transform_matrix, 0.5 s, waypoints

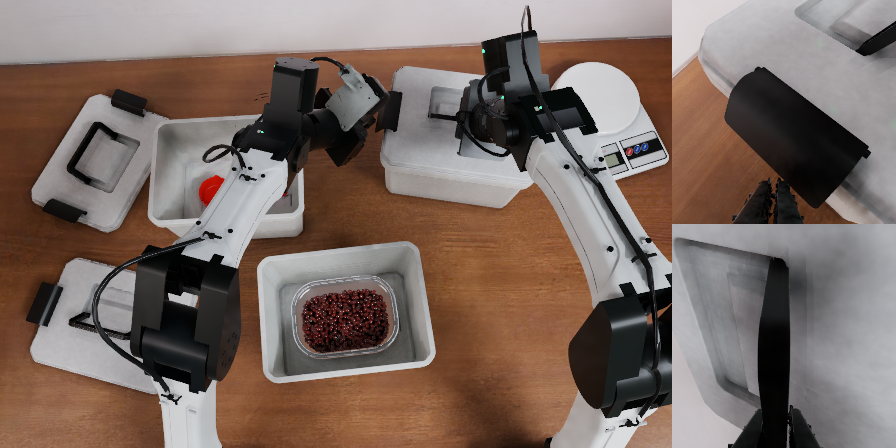R 499 -146 175, 51 17 -85, -86 17 -48, 7. L 525 -5 139, 44 -68 -59, -85 -52 -3, 0. Camera 82 26 913, 33 3 -94, -3 -100 -4
right matrix: -0.066 -0.859 0.508 0.499 -0.971 0.173 0.166 -0.146 -0.230 -0.482 -0.845 0.175; gripper: 0.007
left matrix: 0.286 -0.852 0.439 0.525 -0.518 -0.523 -0.677 -0.005 0.806 -0.034 -0.591 0.139; gripper: 0.000

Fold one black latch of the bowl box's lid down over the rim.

right matrix: -0.071 -0.862 0.502 0.497 -0.972 0.173 0.160 -0.149 -0.225 -0.477 -0.850 0.177; gripper: 0.000
left matrix: 0.257 -0.854 0.453 0.528 -0.521 -0.517 -0.679 -0.004 0.814 -0.061 -0.578 0.148
